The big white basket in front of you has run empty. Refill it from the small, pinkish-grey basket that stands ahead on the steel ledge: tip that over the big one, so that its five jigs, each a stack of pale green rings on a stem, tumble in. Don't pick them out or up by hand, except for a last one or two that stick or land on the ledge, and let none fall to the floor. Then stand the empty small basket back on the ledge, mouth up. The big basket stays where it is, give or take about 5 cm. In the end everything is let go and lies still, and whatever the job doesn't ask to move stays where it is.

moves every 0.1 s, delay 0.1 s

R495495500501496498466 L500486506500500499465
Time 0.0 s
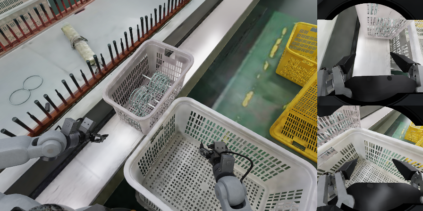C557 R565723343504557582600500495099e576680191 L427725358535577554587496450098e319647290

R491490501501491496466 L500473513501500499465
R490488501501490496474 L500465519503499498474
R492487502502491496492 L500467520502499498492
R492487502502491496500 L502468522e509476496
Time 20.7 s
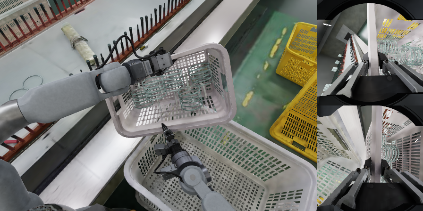C557 R506700355471534590474407526021e581662214 L521635397571530563527571435022e391602302

R519496509507506499490 L529480487507507497490e504509513
R521496506507505499490 L527481485507506497490e502510515
R527496505508506498490 L531481483507506496490
R534497506509508498490 L538480478508507496490
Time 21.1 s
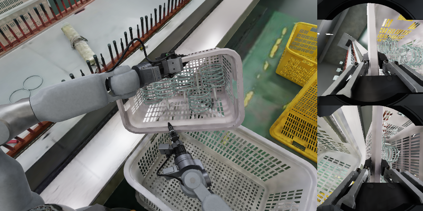C557 R513702356478528593474406522021e581664213 L531634393576526559523575438022e395605306

R526496505506506499490 L528480482507505496490
R526496505507504498490 L526481481507505496490e506508510
R531495505509504497490 L530481479509505496490e507511513
R538498504509506498490 L535482474509506495490
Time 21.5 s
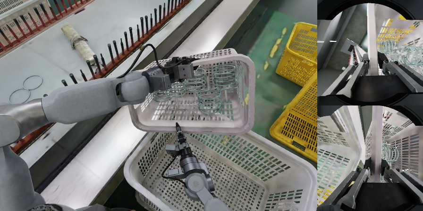C557 R524703357485520597473405516021e581667208 L543632387581518556521580444022e400607309

R528496503507505498490 L525482479506504496490
R529496505509504497490 L523482477507504495490
R534495507512504496490 L527481474511504494490e510509509
R541499507512505496490 L532482468512506494490e514512511
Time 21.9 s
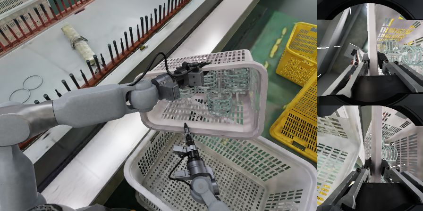C557 R535705358490510599471405507021e581669206 L552631380584509554521585452022e405610312

R530498505508504497490 L522485476507505495490
R530496507510504496490 L518484475509504494490
R534494510514503494490 L520482470514503493490
R535498511513504494490 L520485469514504493490e512512509
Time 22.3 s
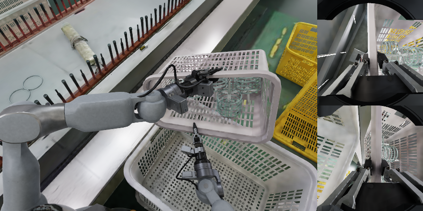C557 R544706360494499600468405498020e581669208 L559630373586500550523588459022e409613314

R534498513514504493490 L516488468514504493490e509517514
R534496516516503492490 L512488468515503491490
R533494519517503491490 L510489466517503491490
R530492519517503491490 L507490466517503491490
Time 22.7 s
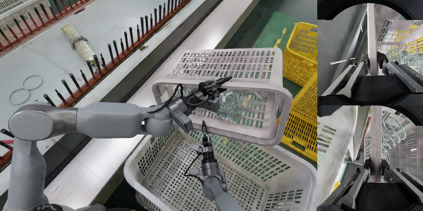C557 R558708365497478598458412479020e582671222 L566630360588482544530593479022e414620319

R525489520517502492490 L502491470516502491490e505528521
R523488520516502492490 L500492472516502491490e505529520
R515488513511502494490 L499490481510502493490
R512486512510501495490 L497491483509502494490
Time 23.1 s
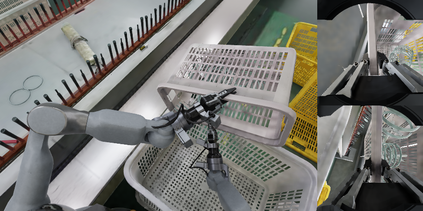C557 R565708371496463593451420466021e581676235 L566631353586468539537593494022e417629325

R512484512512501495490 L496490481511501493490
R513485514512502494490e493507528 L496492480511501493490e503519510
R509488508507502496490e495500519 L498492486506501495490
R506488507506501496490 L497492488505501496490
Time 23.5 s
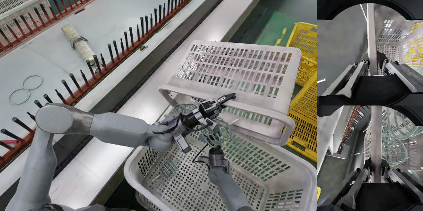C557 R568707375495453588446427457021e579680244 L565632348585459534542591504022e418635329

R506486506507500497490 L496490487507501495490
R506487507507501497490 L497492487507501495490e500514507
R506489506506501498490 L498494488506501496490e500514507
R504488506506501498490 L497492490505501496490
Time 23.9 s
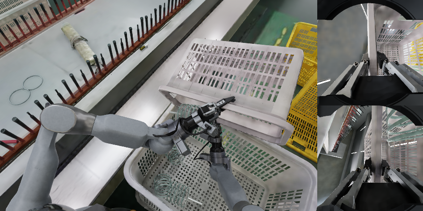C557 R569706377493447585444432453021e578682248 L564633345583454531545589510022e418639330

R504488506506501497490 L496492490505501496490
R504488505506501497490 L496492489506501496490
R504490504504500498490 L497492490505501497490e499510505
R503491502503500499490e498497506 L499492492503501498490e499509504
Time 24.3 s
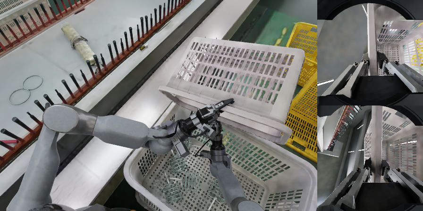C557 R570704379492444582442435450021e576684251 L564634344583451528547587514022e418641332

R502491501e499496504 L498490495
R502491501 L499490495
R503490501 L499490494502501497490
R503490501 L499490494502501497490
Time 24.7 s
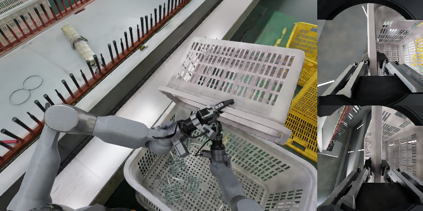C557 R570705379492443582443435450021e576684252 L563634344583451529547587513022e418643333

R503490501 L499489494502501498490
R502490500 L499489493
R502491500 L499490493
R502492500 L499491494
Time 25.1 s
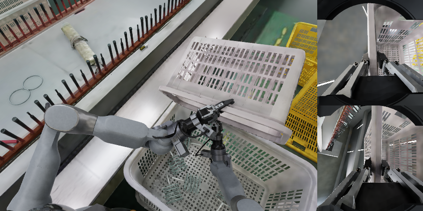C557 R570704379492443582442436449021e576683252 L563634344582451528547587514022e418643333

R501493500 L499491494
R496497491494500503490 L503486502494500501490
R492501482487500507490 L506482510487500505490
R485499476484500509490 L505479514485500506490
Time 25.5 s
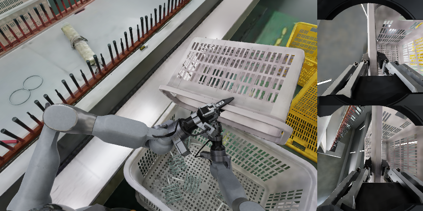C557 R569706376494452587445428457021e578679246 L565633347585459534543590504022e416641332

R481497477484499509490 L503479515485500506490
R477495477485498509490 L500480518484499506490
R475494478485498509490 L497481519485499506490
R470491480484498508490 L493482521485499505490
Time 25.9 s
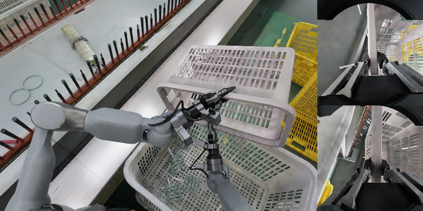C557 R561709367497475597456414477020e582669228 L566630357588480543531593480022e412636331

R468488481485498508490 L489482523485498505490
R478487488492499505490 L493483512492499502490
R477486491494499504490 L490483511494499501490
R472488491490498505490 L485487516490498503490
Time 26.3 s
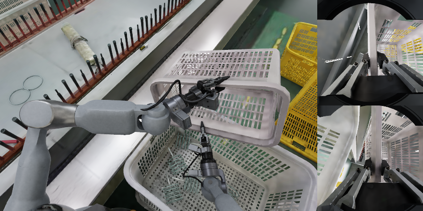C557 R552708362498494600463407493020e581665214 L562630365588495548525590464022e407633330

R469485491491497505490 L484485517491497503490e487483492
R468482494493497504490 L480483517493497501490e485482491
R467483496493496504490 L477485517493497502490
R462483496492495504490 L473486521492497502490
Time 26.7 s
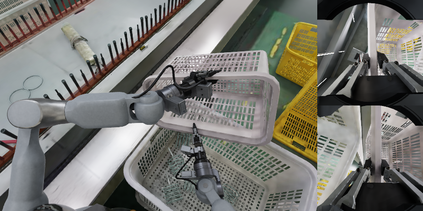C557 R538707358493510599470405507020e581665208 L553630374585509552521585451022e401629328

R476485498496498502490 L483485512496498500490
R478485500498498502490 L482485510497498499490e488486491
R474487500496497502490 L477486512495497500490e484483488
R466484500495495502490 L470486517495496501490
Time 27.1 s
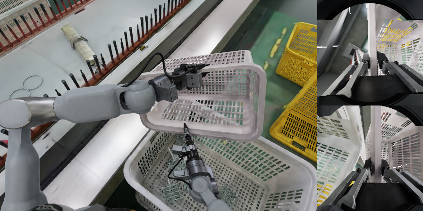C557 R529705357489518598473405514020e581664208 L546630380583516554521581444022e396626327

R477486501497496501490 L481486511498497500490
R479487501498496501490 L480487510498496499490
R476489500496495501490 L475489511496495500490e485484487
R469486500496494501490 L468488514496494500490e482480483
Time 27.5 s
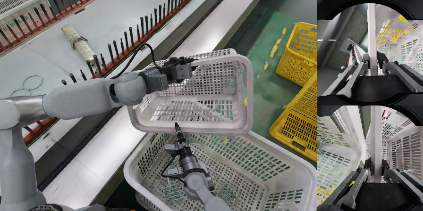C557 R517702356481527594475406522020e581660212 L534631388578524558523575438022e389623325

R480486501498496500490 L480485508499497499490
R482488498498495500490 L479487506498496499490
R478490495496492501490 L473491507496493500490
R473487494495491501490 L467491509496491500490e486480479
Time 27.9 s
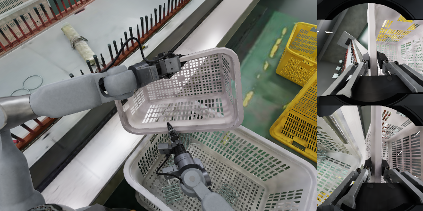C557 R507700355472533590474407526020e580657214 L523632392572530562527571435022e384618320

R484488497498495500490 L480488505499495499490e493477477
R487488494498493500490 L479487501499494499490
R485490488496490501490 L472491499496491499490
R482488487496489501490 L467492500496489499490e489482477
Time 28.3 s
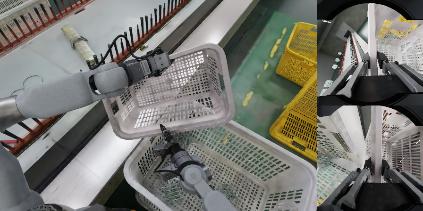C557 R499698350461540583471409530020e580655214 L511634395564536568534566433022e379612314

R486488486496490500490e498496494 L469490496497490499490e490478472
R488489483496489500490 L469490492498489499490
R489491482495489499490 L470493491497490499490
R488492482495490499490 L470496489497491498490e489484473
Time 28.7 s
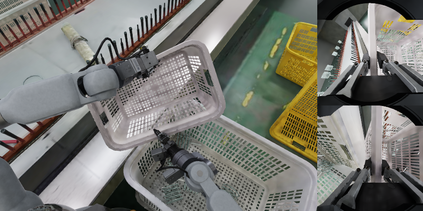C557 R493696342449547572466412533020e580654211 L496636394552542574545560434022e374607306

R488490483496491499490 L469493487497491497490e490480465
R487490482496490500490 L468492486498491498490
R492492489498494500490 L481492491499494499490
R491493490498495499490 L480493491499495499490e496487473
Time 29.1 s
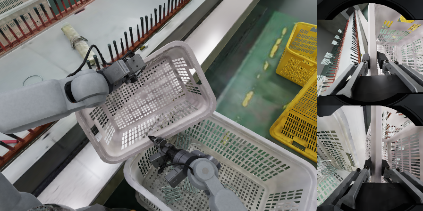C557 R488694335441552562461415534020e579653211 L484638391543547577554555436022e369602296

R488492486496493499490 L474495489498493498490e494484465
R484491483495491499490 L467495488498492498490
R491493490498495499490 L481493492499495498490
R491493491498495499490 L480495492498496498490e496490472
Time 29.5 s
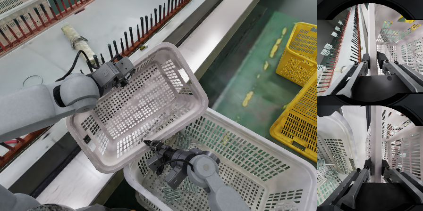C557 R484693329437557552456418536020e579649213 L472640387536551578561550439022e366599287

R487493488495494498490 L474499491497494497490e496489465
R484492487495493498490 L466499492497493497490
R490493493497495499490 L480496495499496498490
R491494495497495498490 L480499497498496497490e500493475
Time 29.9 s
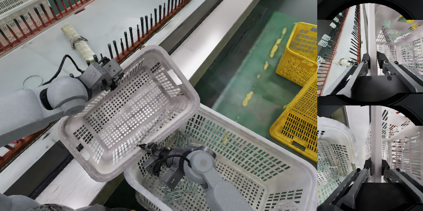C557 R479692323434562542450422538020e577644216 L461644384532555577568544441022e363597278

R489494495495495497490 L474504498496494496490e501492470
R486493493494494497490 L468506497495493496490
R491494497496496498490 L480501499498496498490
R492495502496496498490 L482504503497497497490e501497485
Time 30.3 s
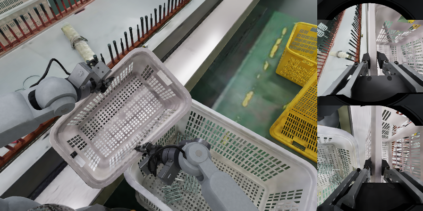C557 R475691320434568532444428540020e574636222 L451649383528560575574536443022e361596271

R491496504494495497490 L479509506495496495490e503496485
R489496504492495496490 L474514508494495495490
R493496504495497497490 L484506506497497496490
R495497509496498497490 L488508510497497496490e504498498
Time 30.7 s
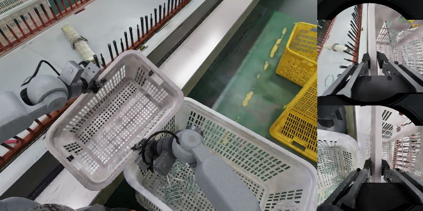C557 R472691320437575521437435543020e570629231 L442656385527565571579527445022e361596269

R495499512494497497490e490491529 L488514515495497495490e508497502
R494499515492497496490e487491535 L483519518493497494490
R495497512495498498490 L490509513496498496490
R496498515496499498490 L493509515497498496490e506499507
